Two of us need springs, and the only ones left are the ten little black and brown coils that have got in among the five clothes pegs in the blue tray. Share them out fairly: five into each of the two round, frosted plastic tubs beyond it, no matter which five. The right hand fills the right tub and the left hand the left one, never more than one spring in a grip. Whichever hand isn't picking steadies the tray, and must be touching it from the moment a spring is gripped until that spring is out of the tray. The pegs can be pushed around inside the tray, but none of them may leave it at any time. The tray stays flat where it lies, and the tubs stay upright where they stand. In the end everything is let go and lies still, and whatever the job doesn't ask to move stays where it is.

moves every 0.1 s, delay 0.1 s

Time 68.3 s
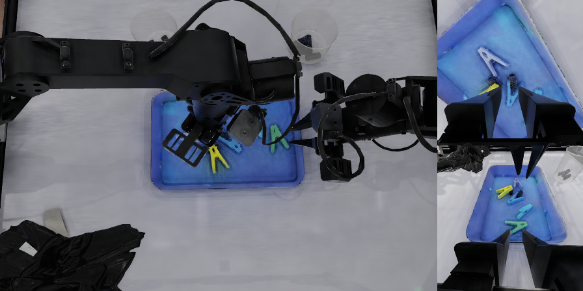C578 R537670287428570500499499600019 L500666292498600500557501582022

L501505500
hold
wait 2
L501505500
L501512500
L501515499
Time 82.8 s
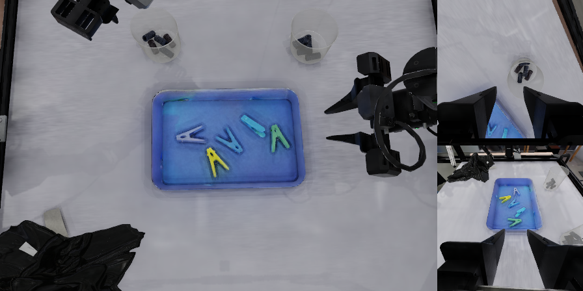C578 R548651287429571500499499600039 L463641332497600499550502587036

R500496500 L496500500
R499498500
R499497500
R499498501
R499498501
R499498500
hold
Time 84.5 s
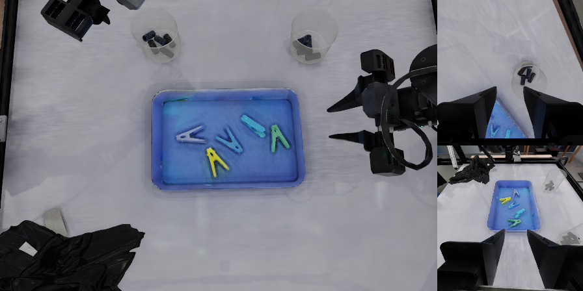C578 R549649287428570500499499600039 L461641332497600499550502587036

hold
hold
hold
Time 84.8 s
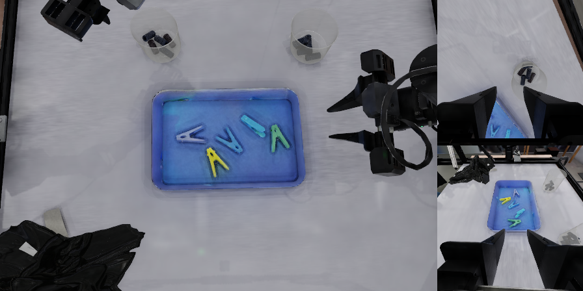C578 R549649287428570500499499600039 L461641332497600499550502587036

done
